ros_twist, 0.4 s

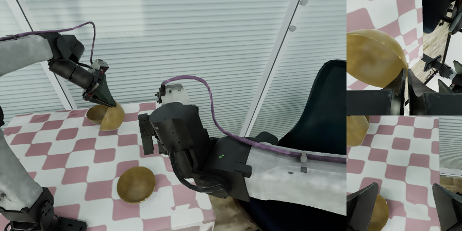R 234 22 216, 85 43 -32, 44 -90 -2, 87. L 340 230 207, 27 -63 -73, 10 -73 67, 3. Camera -81 -54 563, 74 13 -66, 17 -99 0

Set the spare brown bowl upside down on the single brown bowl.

right_twist: {linear: {x: -0.014, y: 0.113, z: -0.026}, angular: {x: 0.28, y: -0.08, z: 0.16}}
right_gripper: {position: 0.087}
left_twist: {linear: {x: -0.041, y: -0.041, z: 0.035}, angular: {x: -0.40, y: 0.02, z: 0.00}}
left_gripper: {position: 0.000}
